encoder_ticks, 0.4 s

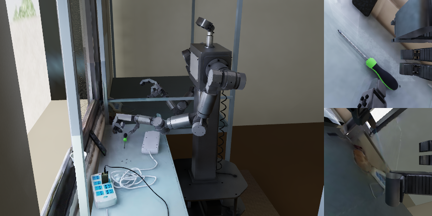R joints -114 90 -140 86 39 115 134, 360 -417 162, 93 3 -36, -15 94 -30, 124, tips -60 -28 152, -103 -169 146, -79 -190 142, -6 -90 64. L joints -99 -107 -75 57 -113 -21 -27, 526 21 42, 9 8 -99, 96 -28 6, 46, tips -59 83 129, -64 133 124, -42 161 129, -11 105 33. Camera 469 1838 865, -9 -93 -34, -99 10 0
755,3069,459,3023,2489,3354,3571,124,-60,-28,152,-103,-169,146,-79,-190,142,-6,-90,64,924,830,1199,2696,759,1805,1742,46,-59,83,129,-64,133,124,-42,161,129,-11,105,33

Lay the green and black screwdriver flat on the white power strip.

755,3069,459,3023,2489,3354,3571,124,-60,-28,152,-103,-169,146,-79,-190,142,-6,-90,64,923,801,1136,2623,717,1746,1854,48,-59,83,129,-64,133,123,-42,161,129,-11,105,33
